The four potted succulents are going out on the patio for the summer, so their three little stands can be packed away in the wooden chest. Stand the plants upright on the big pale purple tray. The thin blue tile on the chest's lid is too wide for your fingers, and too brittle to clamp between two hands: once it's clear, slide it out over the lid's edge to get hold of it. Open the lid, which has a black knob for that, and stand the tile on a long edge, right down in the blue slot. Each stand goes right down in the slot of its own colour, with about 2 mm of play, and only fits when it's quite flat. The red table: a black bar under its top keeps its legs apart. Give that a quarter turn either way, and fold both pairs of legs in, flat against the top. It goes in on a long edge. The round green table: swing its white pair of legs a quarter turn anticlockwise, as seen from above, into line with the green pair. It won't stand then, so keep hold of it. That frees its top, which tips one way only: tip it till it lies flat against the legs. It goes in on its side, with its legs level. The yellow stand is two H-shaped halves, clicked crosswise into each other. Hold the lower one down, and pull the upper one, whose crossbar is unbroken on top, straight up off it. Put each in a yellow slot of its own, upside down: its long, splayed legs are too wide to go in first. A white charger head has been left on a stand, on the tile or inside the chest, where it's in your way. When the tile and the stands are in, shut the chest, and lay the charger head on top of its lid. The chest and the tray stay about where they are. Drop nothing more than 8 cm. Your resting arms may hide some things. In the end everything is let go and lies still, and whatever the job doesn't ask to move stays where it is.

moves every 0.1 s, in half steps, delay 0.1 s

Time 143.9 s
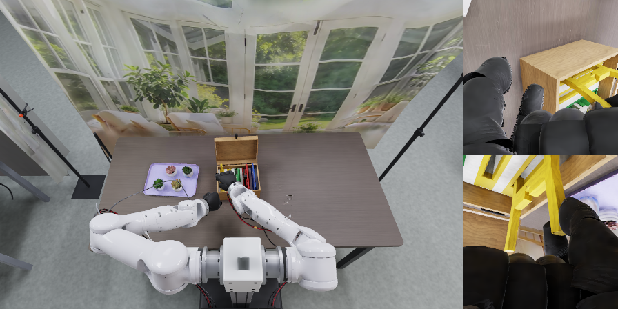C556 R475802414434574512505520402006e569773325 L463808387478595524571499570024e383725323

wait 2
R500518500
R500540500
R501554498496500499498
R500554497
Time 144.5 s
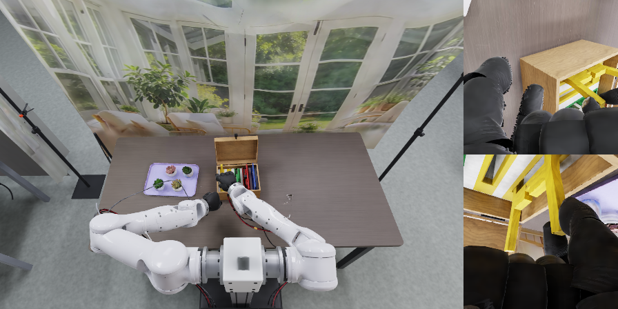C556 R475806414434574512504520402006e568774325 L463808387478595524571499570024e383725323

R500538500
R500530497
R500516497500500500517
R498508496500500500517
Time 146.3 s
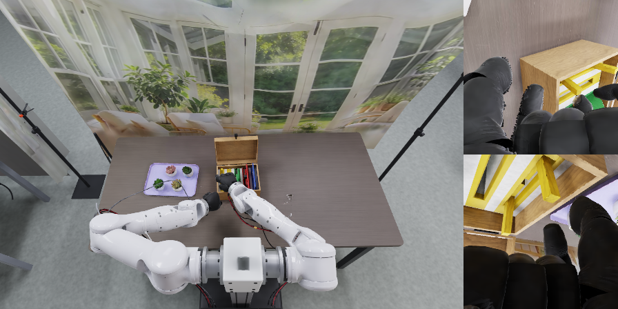C556 R475804413429571502504507400017e569773325 L463808387478595524571499570024e383725323

R543444520446506542500
R547452521444506543500 L540500500
R547456521442506543500 L578500499
R545458520442506543505 L626498496
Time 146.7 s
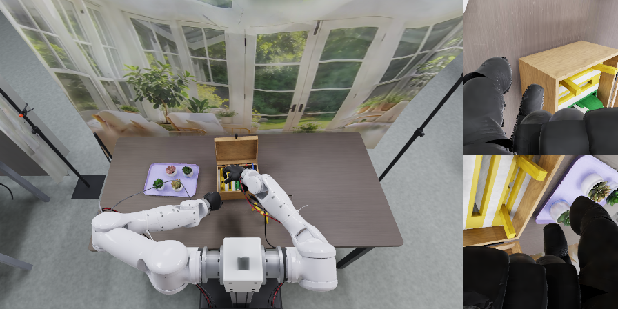C556 R482794414412543480506468405017e570772327 L467808388477594523570500571024e386727326

R544456521442506543505 L644500496
R543458520440506542500 L654498497
R543458520439506544500 L654498497
R542458517440504545500 L642498498
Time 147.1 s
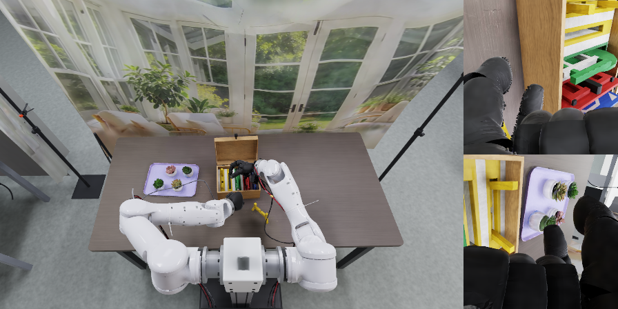C556 R490786416404503472519434427021e568770332 L494808388477594524571500571024e403736342

R542460517439504544500 L632498498
R541462516439506544500 L600500498
R539460515439506544500 L576500500
R536464512444504540500 L537502501
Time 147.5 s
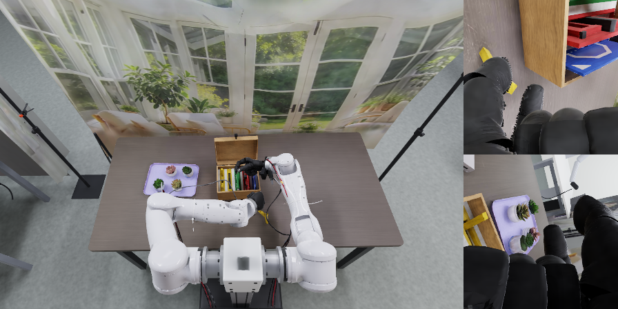C556 R498778418409462482542418461021e566766336 L517808387478594524571499570024e422742351

R532468511449504537500 L514500498
R527472511457502533505
R524474508463502529505
R514484505478502516500
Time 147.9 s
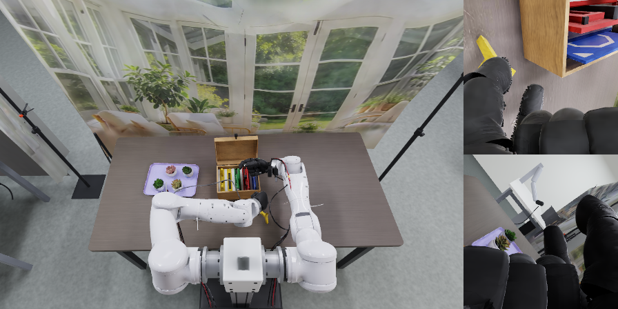C556 R504772419422438501562422488024e565765339 L520808388478595524571499570024e426743352

R505494504494502505500
hold
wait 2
L503524500
L503548500497498500500
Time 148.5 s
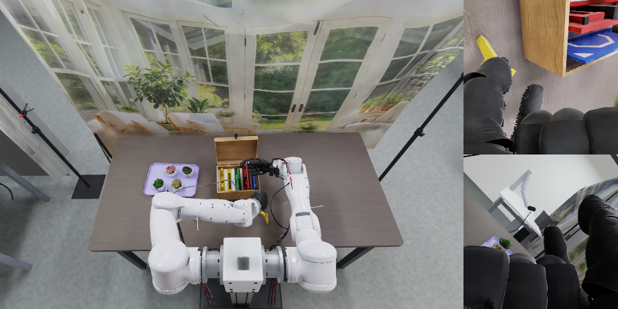C556 R505771420425434506565424492025e565765339 L521808388478595524571499570024e426744352

L501554498
L501546498
L501526498
L500510497
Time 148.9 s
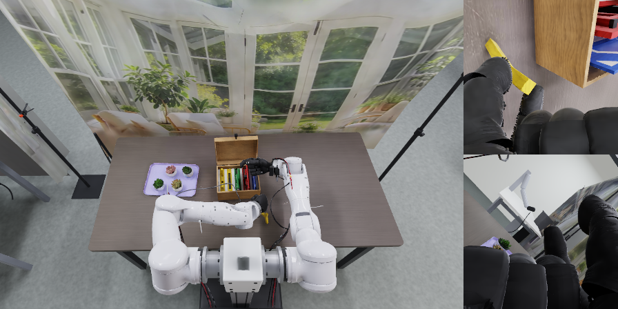C556 R505770420425434506565425492025e565765339 L521817388477595522570500571024e428747351

L501500498500502500475
L502500501500502500475
hold
hold
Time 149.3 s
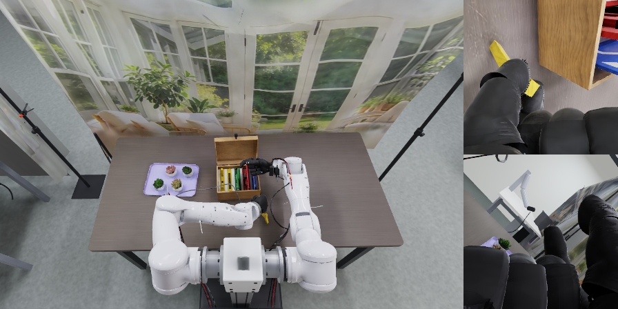C556 R505770420425434506565425492025e565765339 L521818387477595522570500571006e428747351

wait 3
L500484500
L500466500
L500458500
L500460503
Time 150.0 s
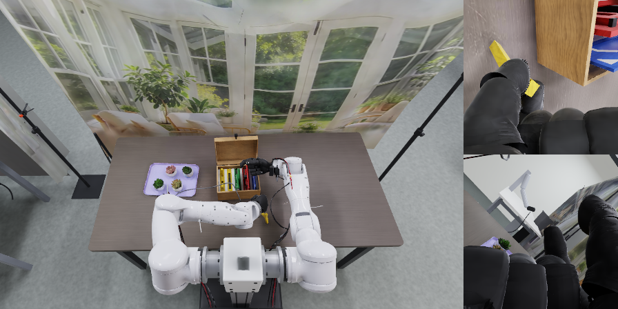C556 R505770420425434506565425492025e565765339 L521814387477595522571501570006e427746351

L500476503
L500488503
hold
hold
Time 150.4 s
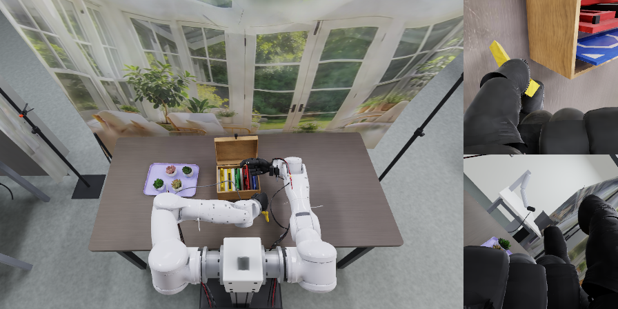C556 R505770420425434506565425492025e565766338 L521811387477595522571501570006e425744351

hold
R517502491510510503500 L472480484506494489497
R536504480521522506500 L444464468510490477497
R557512465530532507500 L413446459514486463497
R570514458537540508500 L401432462516484452497
R566514460534538508500 L399420491518480446497
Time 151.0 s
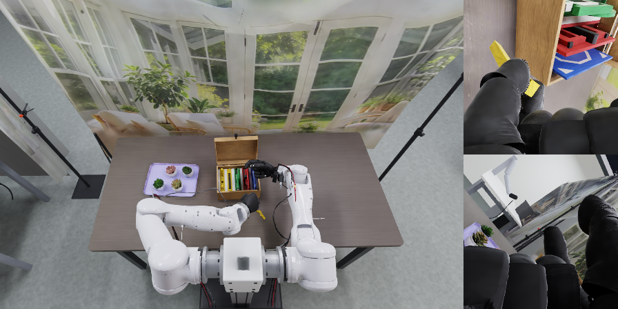C556 R513771416429430507565431468025e566773326 L508801384495595531562479575006e409742343

R556514462528534509500 L409414516520478445497
R542510472522526507500 L423410552522476444497
R535508477516520505500 L435412571522476444497
R518504489509510502500 L456426590520478455497
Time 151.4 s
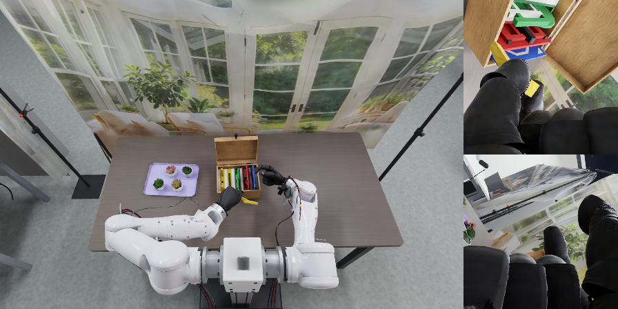C556 R523773410434425507558443442025e564780311 L492783389527585546535447577006e389737327

R506502495 L474442601515482464497
L491456584513488473497e516532502
L496468565509490482497e519534502
L501488531503496490497
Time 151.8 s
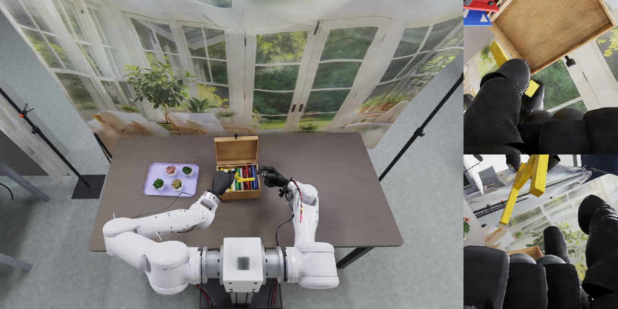C556 R525773409435424507557445439025e563780309 L487772406540571557512434574006e389739324

L502494511
hold
hold
hold
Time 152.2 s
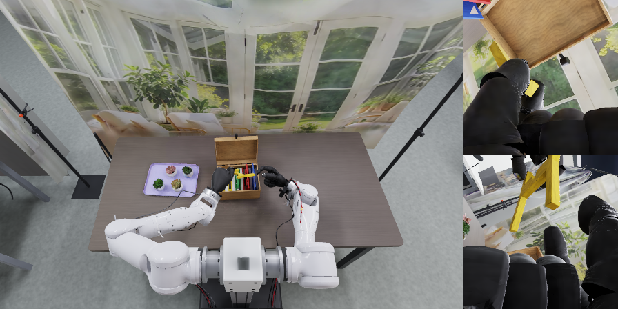C556 R525773408435424507557445439025e563780309 L487770409542570558510433573006e390741324

R475498503501500498500
R449494504504500495500
R444484495
R455480486
R476488489
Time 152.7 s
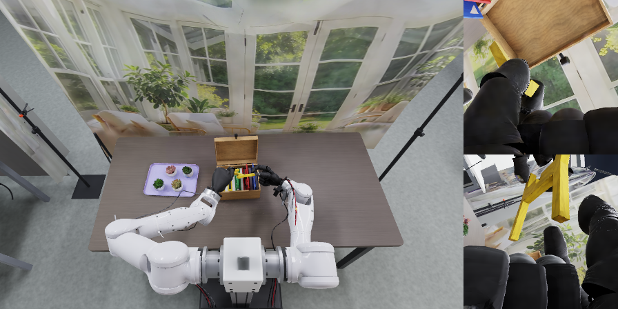C556 R517771409433426507555445438025e560781308 L488770409542570558509433573006e390742324

R489496494
R497500498500500500473
R498500499500500500473
hold
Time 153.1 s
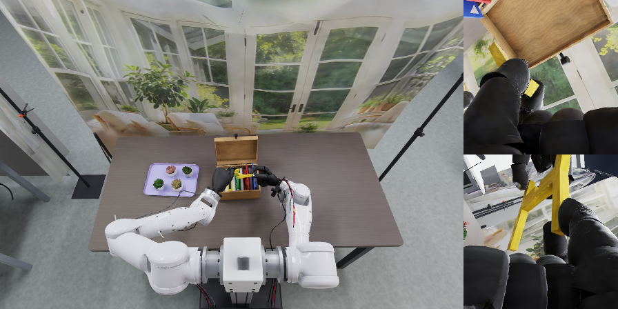C556 R515770408434426506556445438006e559781307 L488770409542570558510433573006e390742324

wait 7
L500500500500500500523
L500500500500500500523
L500500500500500500515
hold
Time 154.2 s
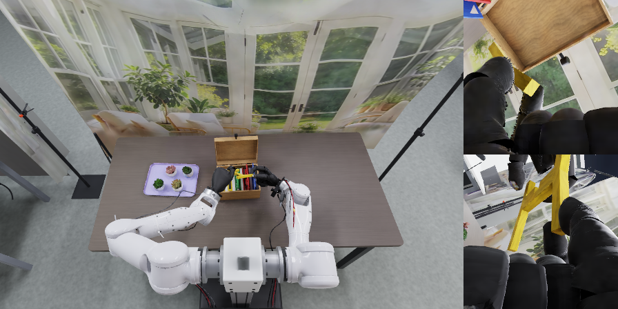C556 R515770407433426506556445438006e559781307 L488770409542570558510433573023e390741324

hold
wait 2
L477486485
L455470470
L439516468486484479508
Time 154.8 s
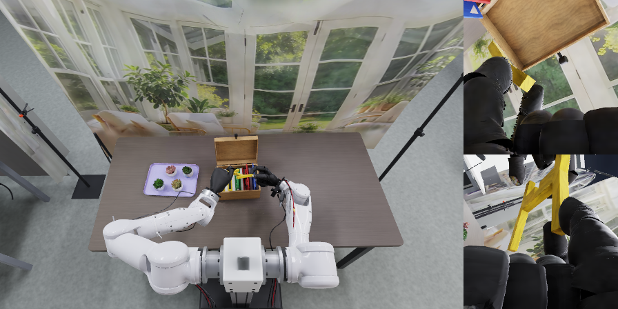C556 R515770407433426506556445438006e559781307 L485769407542570558509433573023e388741322

L436570471472470458508
R488506503512500481498 L436620471459462451513
R478512506526500462498 L435628476460458450510
R470506507536498450498 L437628470461452452516e527576425
